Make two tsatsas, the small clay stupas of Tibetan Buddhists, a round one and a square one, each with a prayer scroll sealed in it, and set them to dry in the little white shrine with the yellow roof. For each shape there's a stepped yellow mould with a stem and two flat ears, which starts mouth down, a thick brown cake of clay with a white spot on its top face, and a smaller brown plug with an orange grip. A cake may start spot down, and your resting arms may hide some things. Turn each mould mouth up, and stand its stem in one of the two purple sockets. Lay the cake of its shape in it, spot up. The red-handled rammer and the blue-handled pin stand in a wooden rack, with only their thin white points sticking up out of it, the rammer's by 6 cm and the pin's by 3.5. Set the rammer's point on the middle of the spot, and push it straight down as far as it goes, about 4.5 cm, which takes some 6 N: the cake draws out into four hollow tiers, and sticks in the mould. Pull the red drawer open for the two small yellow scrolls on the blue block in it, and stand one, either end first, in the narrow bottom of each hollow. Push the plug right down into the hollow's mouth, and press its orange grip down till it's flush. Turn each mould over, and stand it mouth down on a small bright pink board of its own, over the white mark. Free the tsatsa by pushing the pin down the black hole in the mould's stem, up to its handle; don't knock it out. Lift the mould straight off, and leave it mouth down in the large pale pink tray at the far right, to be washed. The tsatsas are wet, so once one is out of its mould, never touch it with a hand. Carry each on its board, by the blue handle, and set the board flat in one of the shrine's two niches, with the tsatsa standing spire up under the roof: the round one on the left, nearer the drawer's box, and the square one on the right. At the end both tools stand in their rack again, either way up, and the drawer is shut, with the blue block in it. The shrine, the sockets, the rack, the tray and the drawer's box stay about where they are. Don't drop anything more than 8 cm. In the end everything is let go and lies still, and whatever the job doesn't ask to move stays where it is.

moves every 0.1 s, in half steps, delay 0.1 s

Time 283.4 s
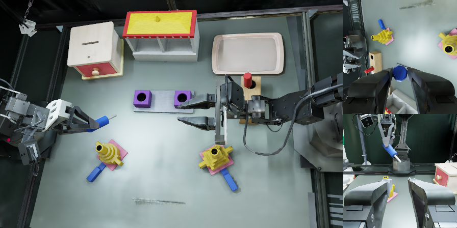C567 R474663311400500506494499400023 L424658302563576487578437508023

L471522487437454522490
L469524488439454523490
L471524487439454526490
L473526487440454527490
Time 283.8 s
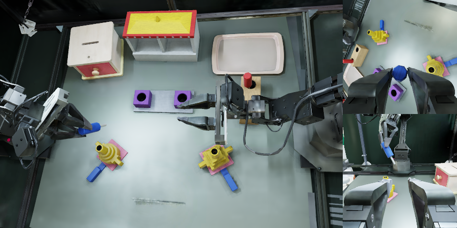C567 R474663311400500507493499400023 L419658300560576475575456549023

L475528488440452527490
L476530490442454529490
L479530490444458529490
L486552494463472522490
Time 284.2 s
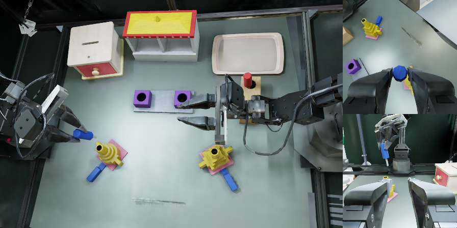C567 R474662311400500507493499400023 L415660298558574465562488578023

L493572498480484514490
L496560499491492508490
L497542500496496507490
L497524500497498506490
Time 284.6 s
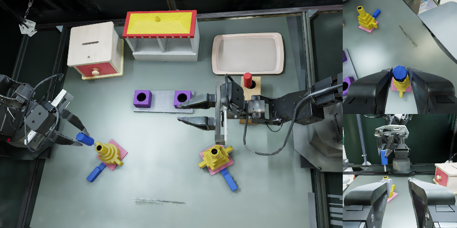C567 R474663311400500507493499400023 L415667297557573463558496582023

L497522500497498506490
L499520501498496507490
L497520503498496507490
L497516500
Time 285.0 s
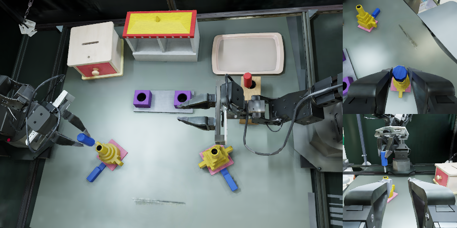C567 R474663311400500507493499400023 L415668297556574463558498582023

L499510501
L500504500
hold
hold
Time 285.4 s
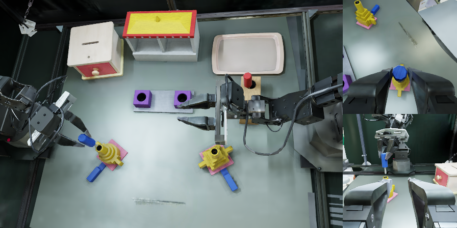C567 R474663311400500507493499400023 L414669298555574463557499582023

hold
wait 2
L497502497
L499502496501504501490
L499508496
